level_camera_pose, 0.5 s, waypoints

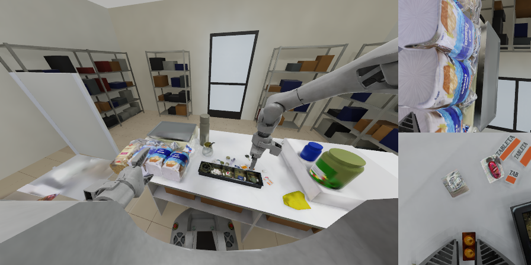R 321 554 465, 0 100 0, -52 0 -86, 17. L -228 381 347, 1 36 93, -1 -93 36, 119. Base. Camera 568, -1 54 84, 100 1 0
R580638366500600500448500414017 L443595337501536593499407536119 B500500500

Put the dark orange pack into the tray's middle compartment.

R580638366500600500449500414005
